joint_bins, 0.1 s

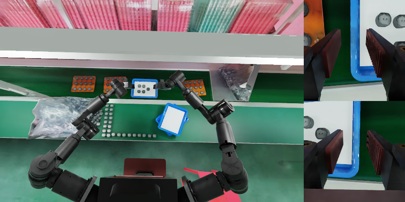R joints -32 69 61 -67 43 80 48, 659 -102 67, 37 15 -91, -1 -99 -17, 33. L joints 25 93 -67 -56 -23 83 -52, 665 122 55, 38 -16 -91, -1 -99 17, 34. Camera 47 -41 1286, 38 -1 -93, 2 -100 2

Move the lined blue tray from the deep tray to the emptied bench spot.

126 120 130 114 134 136 131 101 130 125 126 113 127 140 126 103
